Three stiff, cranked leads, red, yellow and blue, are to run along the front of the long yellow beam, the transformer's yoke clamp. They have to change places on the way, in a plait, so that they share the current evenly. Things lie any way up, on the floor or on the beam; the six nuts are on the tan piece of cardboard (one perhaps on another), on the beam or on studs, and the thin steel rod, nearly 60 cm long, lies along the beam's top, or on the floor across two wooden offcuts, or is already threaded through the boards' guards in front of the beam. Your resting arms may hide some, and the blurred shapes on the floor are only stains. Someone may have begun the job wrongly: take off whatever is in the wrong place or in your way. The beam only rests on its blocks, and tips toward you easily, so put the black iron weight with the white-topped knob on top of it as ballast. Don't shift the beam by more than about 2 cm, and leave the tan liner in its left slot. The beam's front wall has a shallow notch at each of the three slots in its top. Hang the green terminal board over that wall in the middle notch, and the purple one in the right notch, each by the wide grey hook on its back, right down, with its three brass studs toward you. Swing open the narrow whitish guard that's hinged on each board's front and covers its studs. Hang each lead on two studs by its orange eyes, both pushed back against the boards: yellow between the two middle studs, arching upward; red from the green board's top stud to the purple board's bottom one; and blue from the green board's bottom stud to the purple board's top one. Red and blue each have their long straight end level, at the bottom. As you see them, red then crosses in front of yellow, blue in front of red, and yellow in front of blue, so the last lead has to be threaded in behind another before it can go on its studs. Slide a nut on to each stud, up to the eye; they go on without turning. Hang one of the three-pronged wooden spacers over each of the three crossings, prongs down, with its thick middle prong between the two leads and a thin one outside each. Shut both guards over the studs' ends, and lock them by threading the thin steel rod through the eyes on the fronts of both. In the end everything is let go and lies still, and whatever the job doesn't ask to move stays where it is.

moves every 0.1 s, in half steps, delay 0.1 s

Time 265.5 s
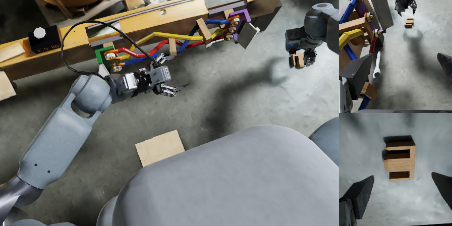C580 R632785360525597503492499600077e630646298 L513718322581546537530521407080e405680217

R518546499
R516532498
R512526498
R511524500
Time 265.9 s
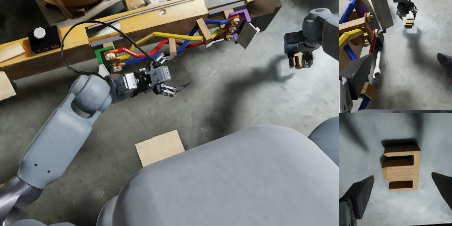C580 R634793360525597502492500600077e626652300 L513718322581546537530521407080e405680217

R508524497
R508520497
R505514498
R503512499
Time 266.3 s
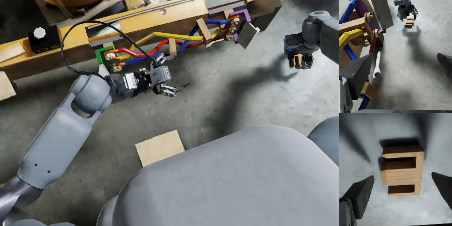C580 R635797360525597502492500600077e624655300 L513718322581546537530521407080e405680217

R503514499
R505516498
R505516498
R505510498
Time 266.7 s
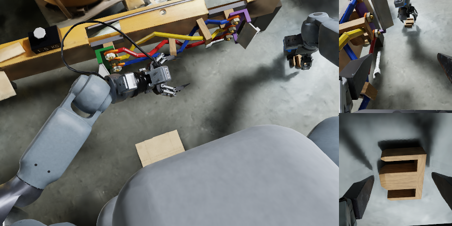C580 R636799360525597502492500600077e623656301 L513718322581546537530521407080e405680217

R503504499
hold
hold
R499502497498500499460
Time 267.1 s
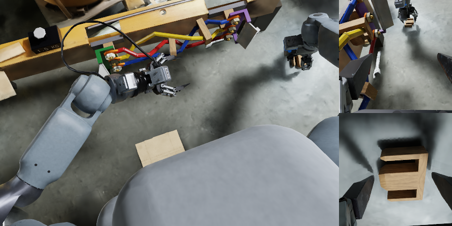C580 R636800360525597502493500600077e622657301 L513718322581546537530521407080e405680217

R499502497498500499460
R498500499500500500460
R500500500500500500460
R502500501500500500460
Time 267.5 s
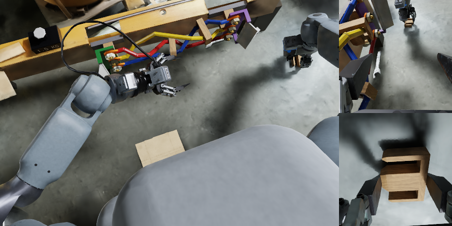C580 R636800360525597502492500600055e622657301 L513718322581546537530521407080e405680217

R502500501500500500460
hold
hold
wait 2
R498470499 L500500500502500501514
